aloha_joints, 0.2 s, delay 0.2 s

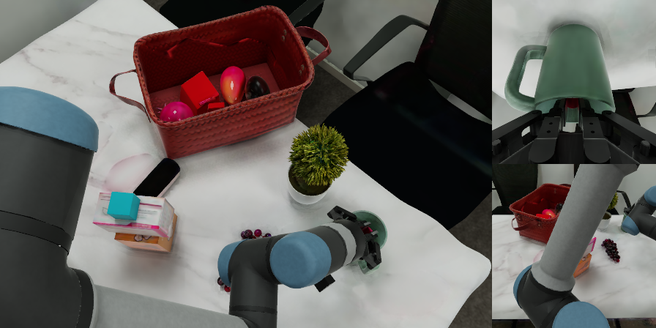R joints -233 -59 113 -182 -66 -208, 587 -394 99, 66 -20 -72, 29 96 0, 13. Camera 241 -376 896, 34 29 -89, 64 -76 0
[-4.072, -1.023, 1.967, -3.169, -1.146, -3.631, 0.15]

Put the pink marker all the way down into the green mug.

[-4.072, -1.024, 1.965, -3.169, -1.146, -3.631, 0.32]
